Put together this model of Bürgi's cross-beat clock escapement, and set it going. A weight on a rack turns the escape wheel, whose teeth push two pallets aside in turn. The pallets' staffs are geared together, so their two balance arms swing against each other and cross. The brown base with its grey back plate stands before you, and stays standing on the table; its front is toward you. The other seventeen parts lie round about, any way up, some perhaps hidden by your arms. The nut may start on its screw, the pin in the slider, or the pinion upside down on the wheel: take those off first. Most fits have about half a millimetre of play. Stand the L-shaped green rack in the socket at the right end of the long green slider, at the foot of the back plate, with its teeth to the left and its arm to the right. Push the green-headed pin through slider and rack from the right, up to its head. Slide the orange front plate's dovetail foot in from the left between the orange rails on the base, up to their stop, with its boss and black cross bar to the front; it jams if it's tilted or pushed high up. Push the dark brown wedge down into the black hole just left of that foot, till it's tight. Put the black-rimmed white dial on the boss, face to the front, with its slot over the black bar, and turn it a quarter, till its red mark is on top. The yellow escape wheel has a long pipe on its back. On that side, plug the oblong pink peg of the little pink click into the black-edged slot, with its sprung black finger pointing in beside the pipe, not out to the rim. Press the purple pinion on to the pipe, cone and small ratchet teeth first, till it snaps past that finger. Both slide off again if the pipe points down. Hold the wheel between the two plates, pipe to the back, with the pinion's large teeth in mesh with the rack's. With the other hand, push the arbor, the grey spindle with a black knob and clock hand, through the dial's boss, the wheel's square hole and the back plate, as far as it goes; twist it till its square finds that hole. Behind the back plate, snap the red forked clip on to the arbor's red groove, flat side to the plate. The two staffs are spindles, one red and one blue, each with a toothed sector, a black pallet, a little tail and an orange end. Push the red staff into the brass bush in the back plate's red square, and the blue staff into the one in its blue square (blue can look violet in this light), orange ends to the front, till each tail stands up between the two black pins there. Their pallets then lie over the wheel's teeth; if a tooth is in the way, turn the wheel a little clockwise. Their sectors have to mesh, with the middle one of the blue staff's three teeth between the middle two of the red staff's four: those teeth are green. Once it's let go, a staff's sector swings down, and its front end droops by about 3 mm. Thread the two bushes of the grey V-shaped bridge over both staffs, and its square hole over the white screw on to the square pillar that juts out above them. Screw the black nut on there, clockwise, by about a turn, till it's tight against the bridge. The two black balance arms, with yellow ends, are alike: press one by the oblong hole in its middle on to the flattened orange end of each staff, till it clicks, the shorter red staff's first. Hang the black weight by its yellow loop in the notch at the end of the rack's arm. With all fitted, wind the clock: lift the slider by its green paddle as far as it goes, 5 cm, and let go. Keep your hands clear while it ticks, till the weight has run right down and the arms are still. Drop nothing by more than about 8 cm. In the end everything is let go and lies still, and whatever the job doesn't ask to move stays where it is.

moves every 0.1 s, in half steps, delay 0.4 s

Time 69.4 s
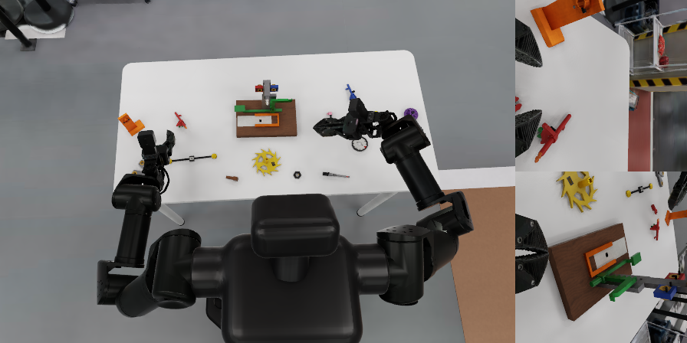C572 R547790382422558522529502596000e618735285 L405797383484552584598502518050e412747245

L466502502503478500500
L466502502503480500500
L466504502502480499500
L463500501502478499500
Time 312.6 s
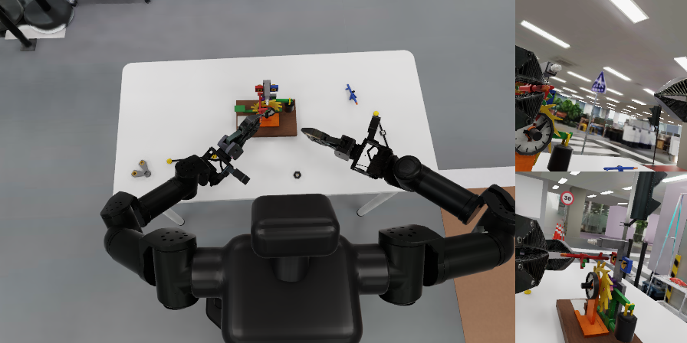C572 R532761367414516548523597509000e637711278 L499769386567480571530595499007e408737284

L499498506
L500498503
L498498504
L499498506
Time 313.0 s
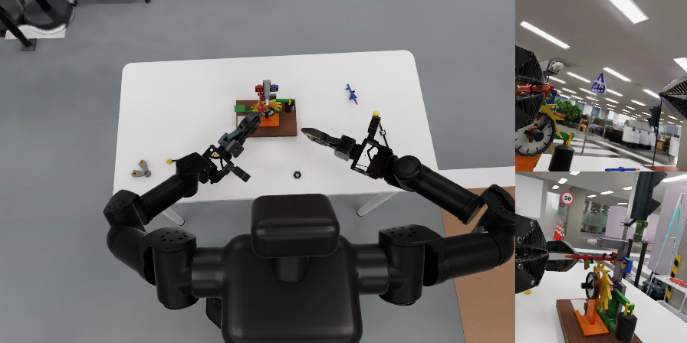C572 R532761367414516548523597509000e637711278 L499769388567479571530595500007e409737286

L499500506
L501500504
L499498506
L499498506
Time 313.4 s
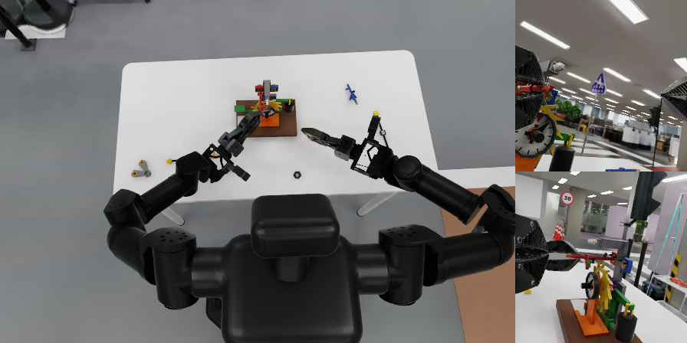C572 R532761367414516548523597509000e637711278 L499769389567479571530595500007e410737286

L499498506
L499500506
L498500507
L498498507
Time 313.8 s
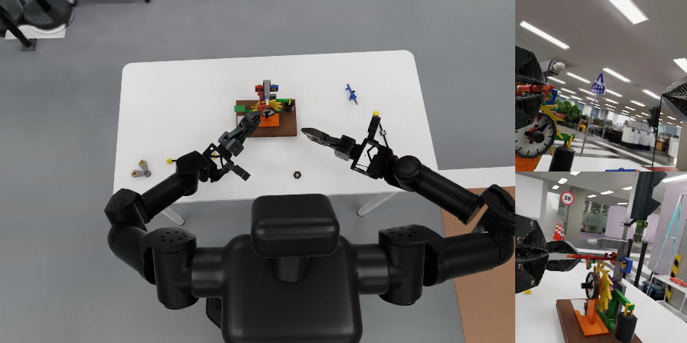C572 R532761367414516548523597509000e637711278 L499769389567479571531595500007e410737286

L498498507
L498498507
L497498505
L497498505
L498498507
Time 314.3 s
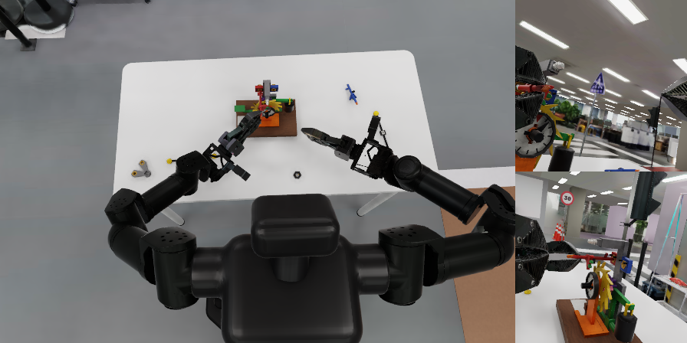C572 R532761367414516548523597509000e637711278 L499769389567479571531595500007e410737287

L498498507
L497498505
L497498505
L497498505
L497498505
L497498505
L498498504
L498498504
L497500505
L497500505
L498500504
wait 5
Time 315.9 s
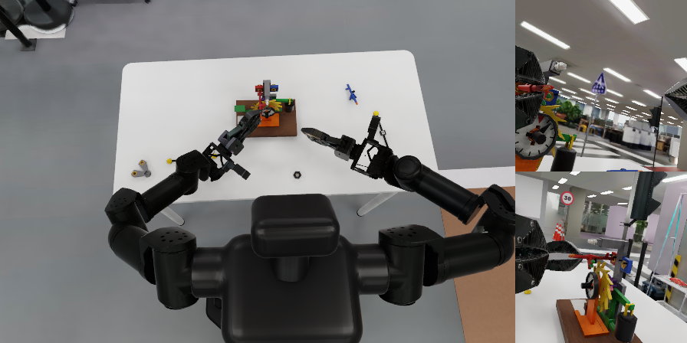C572 R532761367414516548523597509000e637711278 L499769390567479571530595500007e410737287

hold
L499500493
L500500487
L500500484
L501498489
L501498494
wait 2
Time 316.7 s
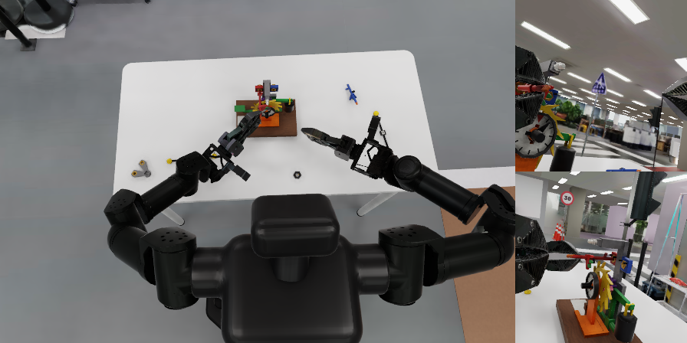C572 R532761367414516548523597509000e637711278 L499769388567479571530595500007e409737286

hold
L498500501500502497494
L498500504501504494494
L499500508
L501498507
L501498504
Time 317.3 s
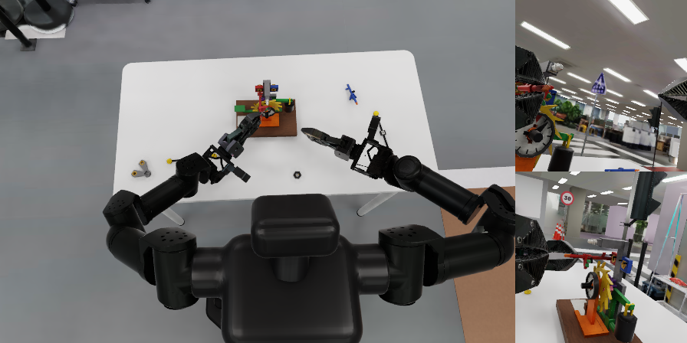C572 R532761367414516548523597509000e637711278 L499769387567478571531595500007e409737285

hold
L500500500
L500502500
hold
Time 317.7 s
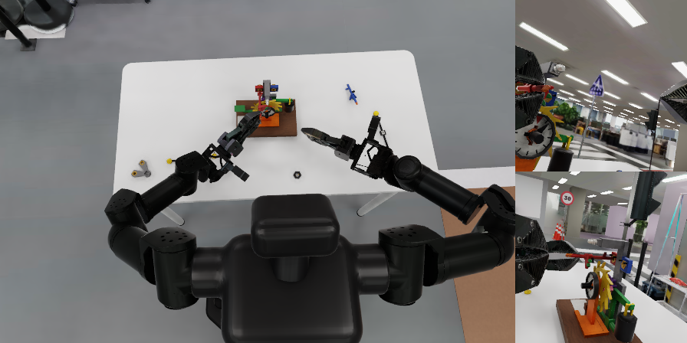C572 R532761367414516548523597509000e637711278 L499769388567477570532595500007e410737286

L501502502
L503500500
hold
L503498500
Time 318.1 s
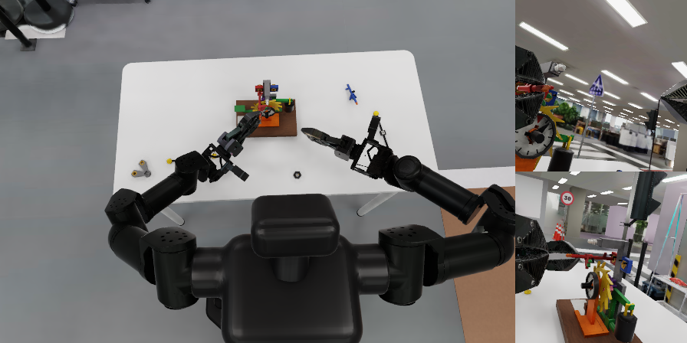C572 R532761367414516548523597509000e637711278 L499769389567477570532595499007e410737287

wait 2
L501498502
L500496500
hold
L496500501
L494502502
L494502502
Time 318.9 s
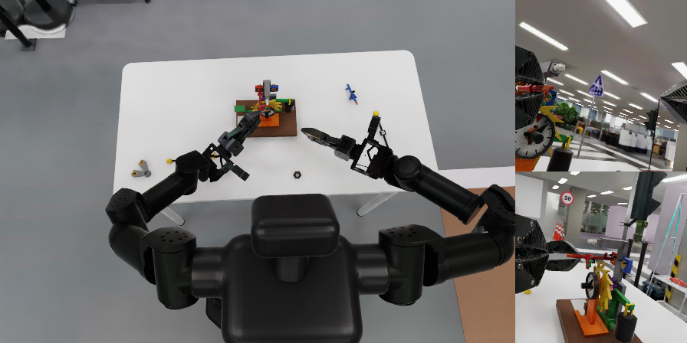C572 R532761367414516548523597509000e637711278 L499769389568477570533594499007e410737287

L494502502
L494502502
L498502501
L500502500
hold
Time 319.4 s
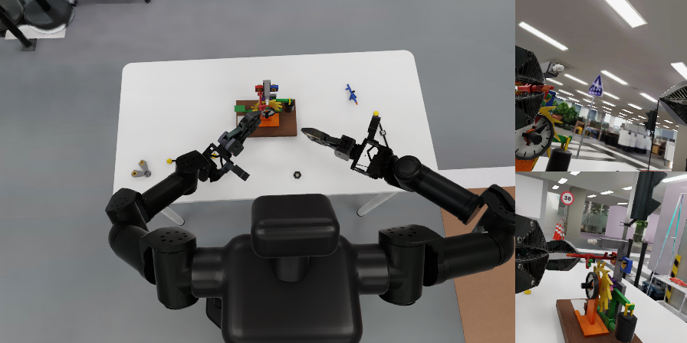C572 R532761367414516548523597509000e637711278 L499769389568477570533594499007e410737287

L503502500
hold
L503500500
L501498502
L501498504
L501500504
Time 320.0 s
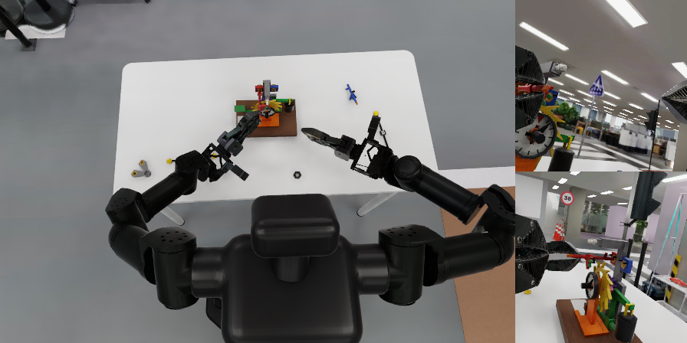C572 R532761367414516548523597509000e637711278 L499769389567477570533594499007e410737287

hold
hold
hold
hold
L501500507
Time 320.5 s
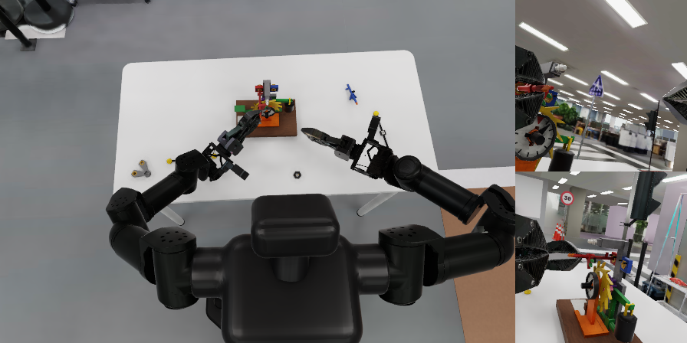C572 R532761367414516548523597509000e637711278 L499769390567477570533594500007e411737287

L500500513
L500500516
L500500513
L500500513
L498500514
L499500508
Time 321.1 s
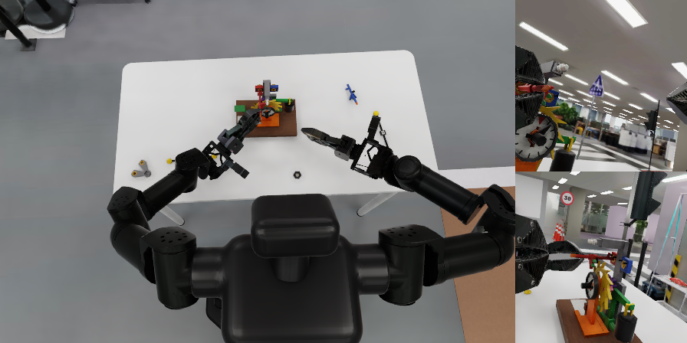C572 R532761367414516548523597509000e637711278 L499769391567477570533594499007e412737289

hold
hold
hold
L500500500500500500514
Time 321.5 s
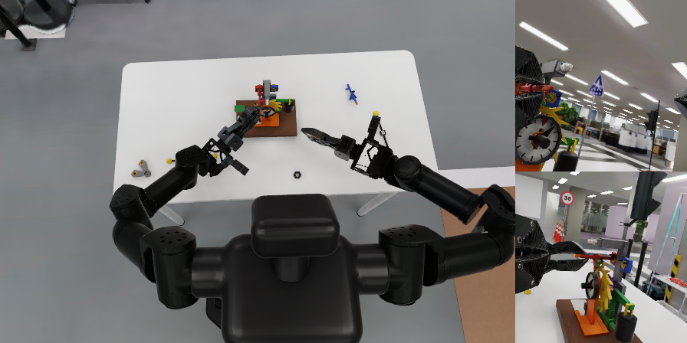C572 R532761367414516548523597509000e637711278 L499769394568477570533594499007e413737290

L500500500500500500512
L500502500500500500509
L500504500
hold
hold
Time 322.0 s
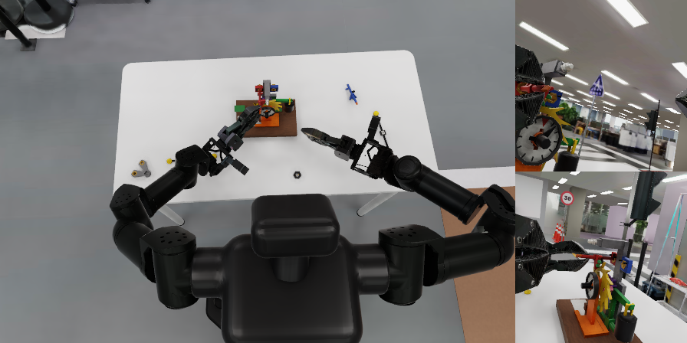C572 R532761367414516548523597509000e637711278 L499769394568477570533594499015e413737290

hold
hold
R522512515501502492522 L484506482
R545522531501504482522 L467512465
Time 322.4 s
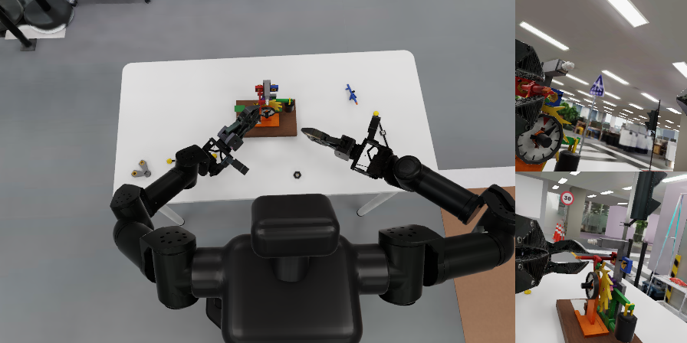C572 R532761367414516548523597509000e637711278 L499769394567477570533594499017e412737289

R552524538500506480517 L457520455
R547518534502506483506 L460518455494502499500
R545520531502504483500 L468508472489504499500
R547520534499504483500 L476500489484504500500
R544516534500504484500 L482494496483504501500
R542514531502504486500 L480490500483504501500
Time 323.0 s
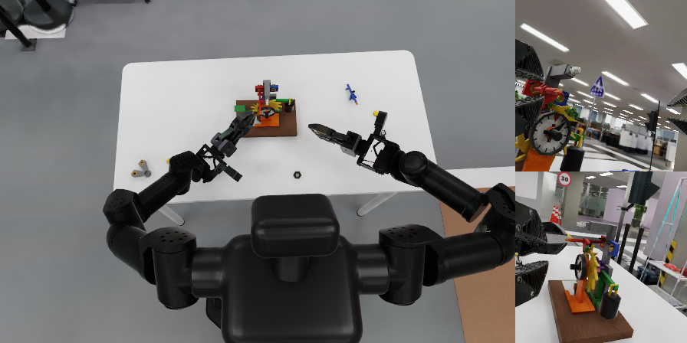C572 R541767373418526551535593507021e637709278 L491772387568477570533594499017e408735286

R541518529500504484500 L480488500483506501500
R541518529500504484500 L480488500483506501500
R542516533500504484500 L478488502484506500500
R543520535500504484500 L478490502483506498500
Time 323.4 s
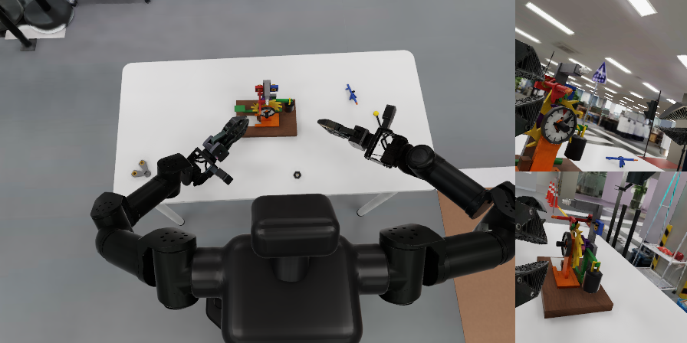C572 R549771379423536553545589506021e637708280 L486772385570487570532593485017e402731283

R542518533500504484500 L477492503483504501500
R538518529500504484500 L474492503481504502500
R535516528502502486500 L480488500483504501500
R534518527500502487500 L481488502484504500500
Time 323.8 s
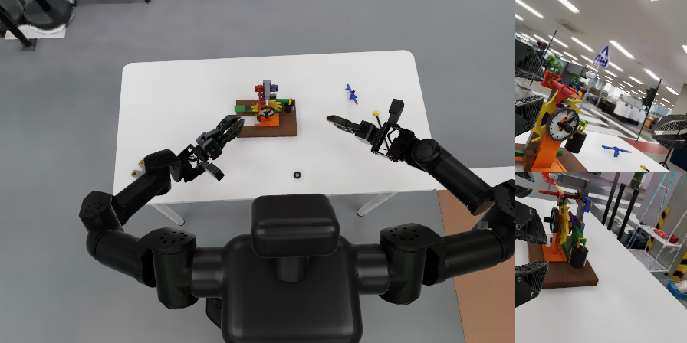C572 R558775384429544555555583504021e637707281 L483771384573495568532591472017e398727282

R539520530499504486500 L482490499484506500500
R543520532499504483500 L478492502483506501500
R542518533500504484500 L474494503483504501500
R538518532500504484500 L476492501483504501500
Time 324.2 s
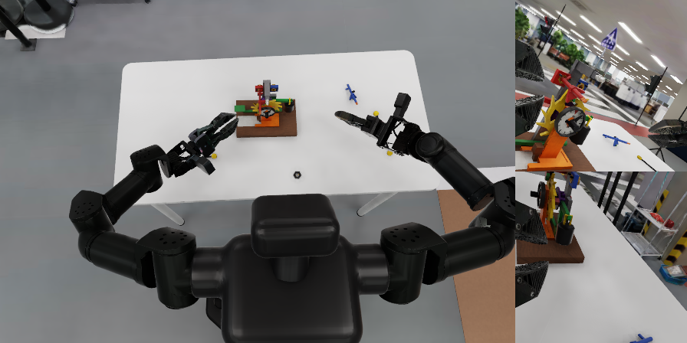C572 R567779391436552557565576503021e636708283 L478770385575506565530585457017e395722281

R535520528500502484500 L477494500481504502500
R534516527500502487500 L477492500483504501500
R538518529499504486500 L479492499483506501500
R540520532499504483500 L477496500481506502500
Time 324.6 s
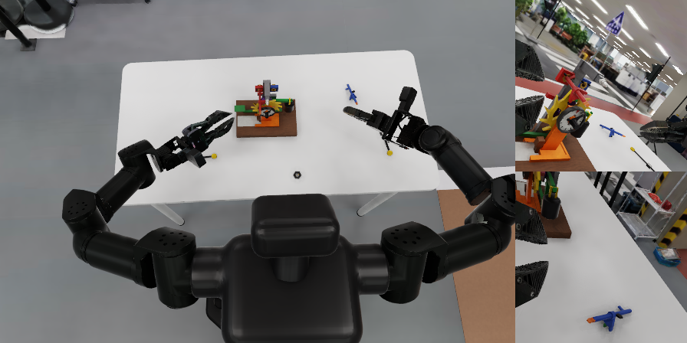C572 R576784397445560559574567500021e634708287 L474769385578515561528579445017e393718281

R539520533500504484500 L475494504483504501500
R539520533500504484500 L478494502484504500500
R543524532499504483500 L474494500480504500500
R543522535499504483500 L473494501478506502500
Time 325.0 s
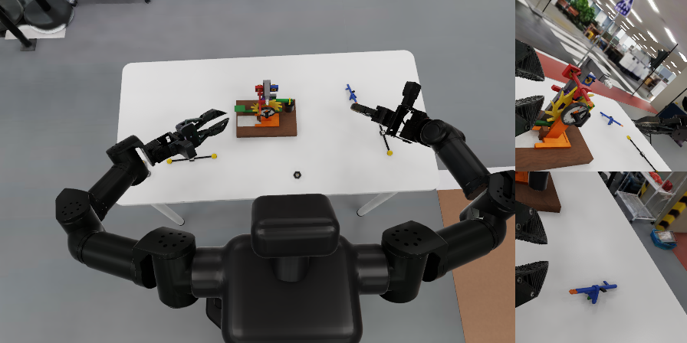C572 R585788403454566559581558498021e632709290 L470767384580523555525570433017e391715281

R523512523500502490500 L482494504488502501500
R502502509 L491498505
hold
hold
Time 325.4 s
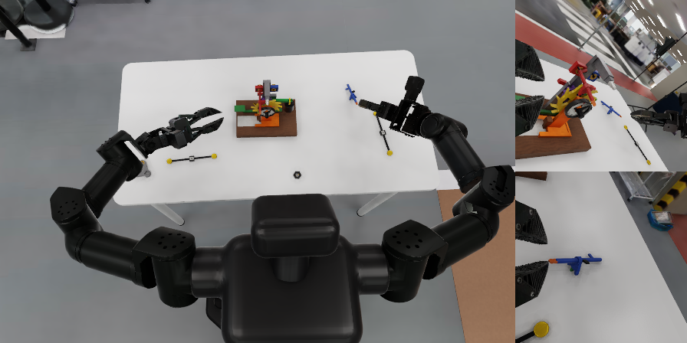C572 R595793409465571561588548495021e629710294 L466766384583531547522559423017e390713281

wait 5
R490518516
R481530528503500500500
R476528524
R483524521
R490522520
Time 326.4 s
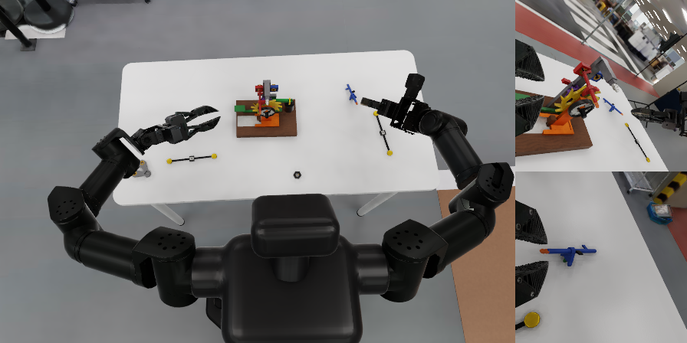C572 R595795411466572561589546495021e627711297 L464766385582532547522559422017e390712281

R489516519
R491512515
R493510513
R495508509
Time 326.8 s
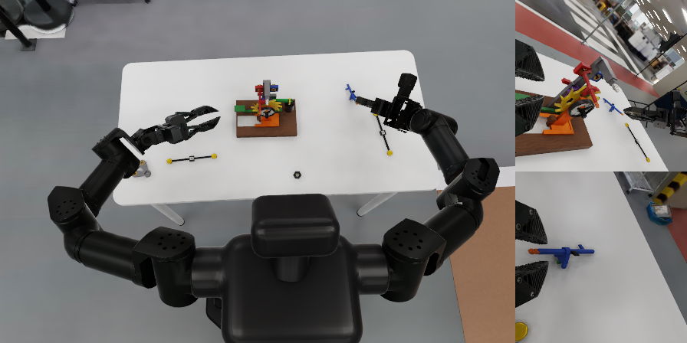C572 R592800416465571561588547496021e622714302 L464766385582532547522559422017e390712281

R495508509
R496508511
R493508511
R496506508
